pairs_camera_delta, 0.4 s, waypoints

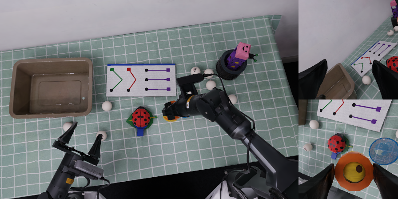R 86 29 832, -32 11 94, 91 -24 34, 61. L -189 100 770, 38 -87 32, 75 49 43, 80. Camera 1002, 0 -23 -97

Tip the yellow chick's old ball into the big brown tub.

R: position x=-64 y=+25 z=-30 rotation rx=-7.3 ry=-20.1 rz=+3.1 grip=-11 | L: position x=+50 y=+21 z=+5 rotation rx=-4.3 ry=+7.1 rz=+15.9 grip=-1
